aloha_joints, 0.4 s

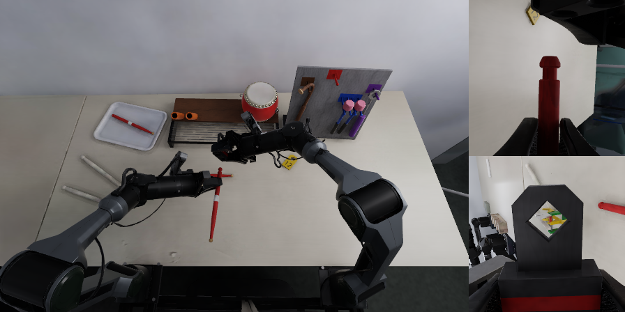R joints 26 114 -79 78 57 -19, 343 59 199, -1 91 -43, 0 -43 -91, 56. L joints -15 82 -35 -88 49 41, 252 70 184, 26 -83 -49, 1 -50 87, 12. Camera 0 0 850, 45 3 -89, 2 -100 -2
[-0.257, 1.435, -0.604, -1.528, 0.855, 0.711, 0.13, 0.457, 1.994, -1.384, 1.361, 0.996, -0.339, 0.59]

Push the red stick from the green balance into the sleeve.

[-0.272, 1.488, -0.650, -1.562, 0.854, 0.727, 0.00, 0.457, 1.994, -1.384, 1.362, 0.996, -0.339, 0.15]
